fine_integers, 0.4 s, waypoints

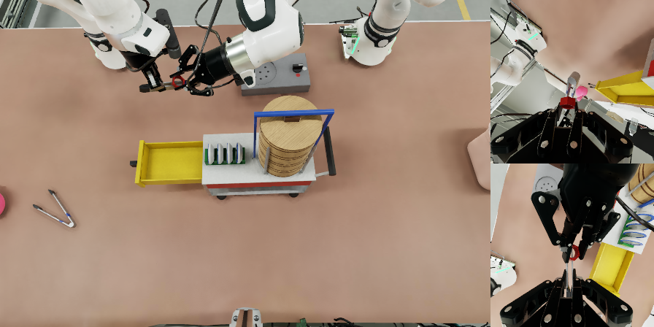R 365 -222 315, -3 4 -100, 93 36 -1, 16. L 357 -174 319, 8 -90 -42, 80 31 -51, 32. Camera 829 27 933, -35 -2 -94, 0 100 -2
36522,-22192,31490,-17483,-25563,-238,1630,35716,-17379,31898,9728,20465,-12472,3211

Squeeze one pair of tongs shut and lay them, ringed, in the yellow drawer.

36673,-21215,31747,-17610,-25433,-493,1,35497,-17314,31994,9774,20454,-12503,40
